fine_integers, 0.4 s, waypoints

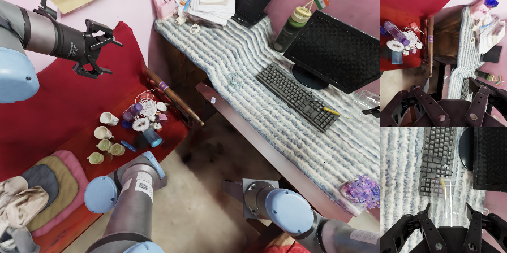R 403 -701 485, 20 8 -98, 78 -62 11, 72. L 422 269 684, 41 -37 -83, 66 -50 55, 88. Camera 89 -6 1074, 29 5 -95, 7 -100 -3
40270,-70081,48457,27911,13722,3430,7247,42195,26857,68405,23213,11332,2948,8759

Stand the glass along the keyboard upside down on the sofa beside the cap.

40270,-70082,48455,27906,13730,3430,3259,43314,22600,66023,19672,15157,-441,8760
